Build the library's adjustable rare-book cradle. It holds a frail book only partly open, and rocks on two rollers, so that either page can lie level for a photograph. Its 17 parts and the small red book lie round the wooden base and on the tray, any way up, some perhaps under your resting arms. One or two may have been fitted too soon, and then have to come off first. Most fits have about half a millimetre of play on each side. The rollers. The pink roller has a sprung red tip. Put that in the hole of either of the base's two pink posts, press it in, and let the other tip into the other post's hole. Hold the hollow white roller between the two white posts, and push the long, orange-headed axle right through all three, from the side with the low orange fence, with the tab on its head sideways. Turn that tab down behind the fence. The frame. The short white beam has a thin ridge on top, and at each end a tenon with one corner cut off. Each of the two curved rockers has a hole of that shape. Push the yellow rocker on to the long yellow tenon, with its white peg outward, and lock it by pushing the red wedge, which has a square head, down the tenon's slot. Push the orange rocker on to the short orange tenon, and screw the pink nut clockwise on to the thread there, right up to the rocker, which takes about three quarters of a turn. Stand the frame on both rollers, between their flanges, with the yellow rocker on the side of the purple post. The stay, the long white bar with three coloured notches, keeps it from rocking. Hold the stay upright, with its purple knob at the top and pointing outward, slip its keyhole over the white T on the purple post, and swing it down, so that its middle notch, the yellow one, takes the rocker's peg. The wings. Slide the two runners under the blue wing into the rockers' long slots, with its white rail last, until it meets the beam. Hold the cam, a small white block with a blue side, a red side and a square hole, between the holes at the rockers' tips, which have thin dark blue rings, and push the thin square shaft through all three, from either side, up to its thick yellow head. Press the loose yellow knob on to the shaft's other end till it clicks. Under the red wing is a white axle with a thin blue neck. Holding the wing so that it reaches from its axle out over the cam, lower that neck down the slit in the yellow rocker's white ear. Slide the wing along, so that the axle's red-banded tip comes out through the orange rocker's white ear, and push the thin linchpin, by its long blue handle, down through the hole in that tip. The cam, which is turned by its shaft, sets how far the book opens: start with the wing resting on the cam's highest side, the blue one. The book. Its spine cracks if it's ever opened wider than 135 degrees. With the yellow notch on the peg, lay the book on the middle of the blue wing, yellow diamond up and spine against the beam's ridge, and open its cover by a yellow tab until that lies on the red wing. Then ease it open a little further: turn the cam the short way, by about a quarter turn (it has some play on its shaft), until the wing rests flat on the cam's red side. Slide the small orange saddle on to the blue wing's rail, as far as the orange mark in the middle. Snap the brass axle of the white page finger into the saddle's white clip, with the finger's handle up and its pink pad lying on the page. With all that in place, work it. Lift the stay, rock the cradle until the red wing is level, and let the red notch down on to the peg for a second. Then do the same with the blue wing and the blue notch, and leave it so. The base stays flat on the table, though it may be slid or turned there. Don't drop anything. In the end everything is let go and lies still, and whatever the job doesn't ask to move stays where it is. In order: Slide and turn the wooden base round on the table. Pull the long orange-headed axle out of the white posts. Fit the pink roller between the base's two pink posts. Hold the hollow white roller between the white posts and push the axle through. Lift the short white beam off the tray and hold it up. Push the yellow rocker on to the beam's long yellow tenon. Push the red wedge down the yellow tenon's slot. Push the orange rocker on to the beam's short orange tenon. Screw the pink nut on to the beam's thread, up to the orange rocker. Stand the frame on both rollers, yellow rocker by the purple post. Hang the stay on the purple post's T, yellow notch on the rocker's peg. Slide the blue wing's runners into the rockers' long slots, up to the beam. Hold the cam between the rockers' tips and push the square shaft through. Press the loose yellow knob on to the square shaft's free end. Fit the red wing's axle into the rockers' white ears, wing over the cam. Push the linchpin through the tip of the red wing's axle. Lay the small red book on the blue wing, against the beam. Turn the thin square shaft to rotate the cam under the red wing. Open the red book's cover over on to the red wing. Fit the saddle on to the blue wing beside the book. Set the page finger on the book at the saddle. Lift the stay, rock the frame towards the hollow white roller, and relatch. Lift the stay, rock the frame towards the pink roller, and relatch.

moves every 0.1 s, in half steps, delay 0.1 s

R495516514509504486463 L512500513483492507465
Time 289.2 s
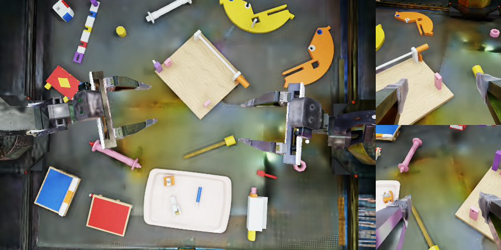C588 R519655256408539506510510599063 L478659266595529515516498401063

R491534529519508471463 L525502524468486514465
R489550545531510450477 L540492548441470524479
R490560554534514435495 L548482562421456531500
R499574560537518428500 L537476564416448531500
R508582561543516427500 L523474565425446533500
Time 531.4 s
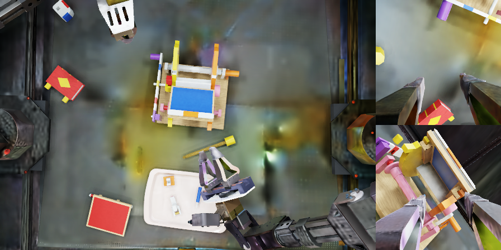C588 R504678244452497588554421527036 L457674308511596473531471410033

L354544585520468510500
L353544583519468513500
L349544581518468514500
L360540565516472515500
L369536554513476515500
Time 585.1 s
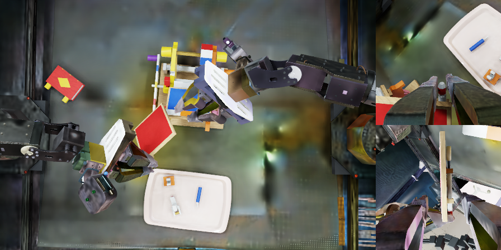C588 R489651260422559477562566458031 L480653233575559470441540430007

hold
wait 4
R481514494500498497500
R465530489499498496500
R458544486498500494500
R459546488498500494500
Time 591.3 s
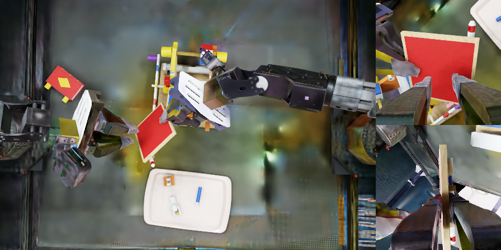C588 R479658257424560476564565459006 L470649253581558491456550425018

L508540657536458491500
R492492513510486503494 L516538671541460488500
R484484526518472504494 L521538688544468483500
R485482531514480505494 L512530625535480490500
R487472557524464509494 L506528592526486488500
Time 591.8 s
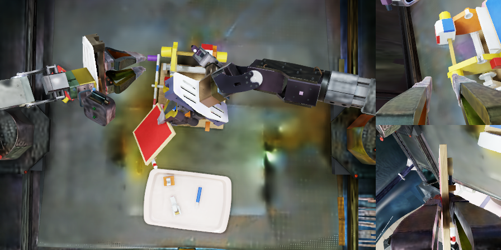C588 R478658257426561471567567470006 L474656290584546530484573434018

R484462576539440513494 L512530578521490485500
R496472602546426519494 L509548587517498480500
R509484615545424521494 L508560586516510478500
R526506617542422527494 L498574548503528478500
R537520614538422529494 L493582515492540476500
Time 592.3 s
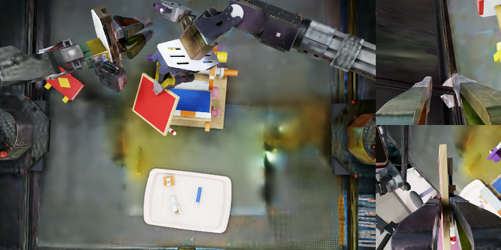C588 R478655273438564455559576528006 L478663310589528537496584446018

R544528607530430530494 L472584476472550471500
R546528597522438531494 L456582450456554467500
R538516572514454527494 L448562436449550468500
R529506550508470521494 L449540431445546469500
R514492527503486515494 L481520444461530481500
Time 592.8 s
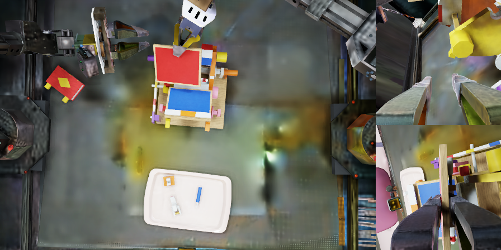C588 R488664292451564441519574564006 L472679305600508500494569428018

R504488512500496507494 L512506466481516491500
R500484507 L517500480493506498500
R500484507 L511500485
R498484507 L501498492
R499484506 L498498494
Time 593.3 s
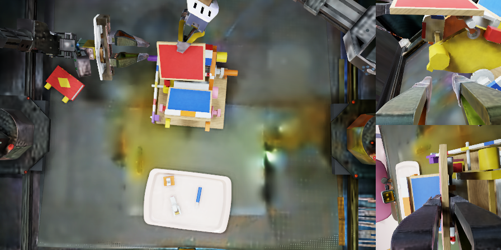C588 R489664294452563439513574566006 L473681300600501490492561421018

R499488506 L497498492
R501492504 L497498492
R501492504 L497500492
R500494503 L497500492
R500494500 L497500492
